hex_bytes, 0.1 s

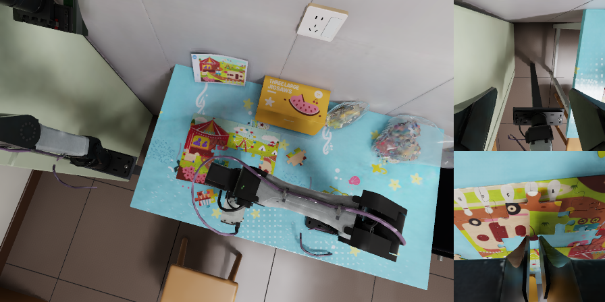R 46 788 62, -5 100 1, -96 -5 27, 10. L -385 529 405, 14 88 46, 97 -2 -25, 87. Camera 832, 0 98 18, 100 0 0

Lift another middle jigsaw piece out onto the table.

87177A7FF80C7F4831EF0800800800800800800000
